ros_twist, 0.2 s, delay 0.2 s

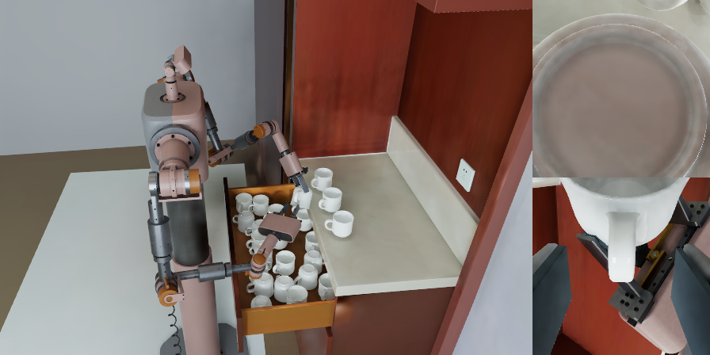R 417 -127 303, 56 82 12, -81 57 -10, 38. L 481 -28 309, 34 -57 -75, 6 -78 62, 75. Camera 111 -1554 1440, 12 82 -56, 99 -14 0

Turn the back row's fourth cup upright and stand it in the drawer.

right_twist: {linear: {x: 0.026, y: 0.038, z: 0.012}, angular: {x: 0.04, y: -0.02, z: -0.01}}
right_gripper: {position: 0.036}
left_twist: {linear: {x: 0.000, y: 0.000, z: 0.000}, angular: {x: 0.00, y: 0.00, z: 0.00}}
left_gripper: {position: 0.045}
